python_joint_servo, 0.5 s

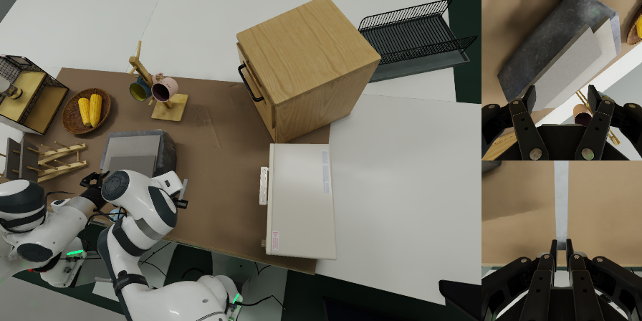R joints 65 -46 -35 -153 -26 113 51, 309 -222 148, 3 2 -100, -1 -100 -2, 14. L joints -80 -17 13 -140 59 119 118, 352 31 180, 70 16 -69, 34 78 53, 70. Camera 255 -583 921, 30 20 -93, 20 -97 -15
right.servo_j([1.141, -0.796, -0.619, -2.668, -0.456, 1.970, 0.888])
right.gripper.move(0.014)
left.servo_j([-1.392, -0.293, 0.225, -2.444, 1.021, 2.080, 2.055])
left.gripper.move(0.070)

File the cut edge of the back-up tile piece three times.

right.servo_j([1.245, -0.634, -0.730, -2.471, -0.418, 1.930, 0.716])
right.gripper.move(0.000)
left.servo_j([-1.375, -0.266, 0.386, -2.316, 0.656, 2.173, 2.143])
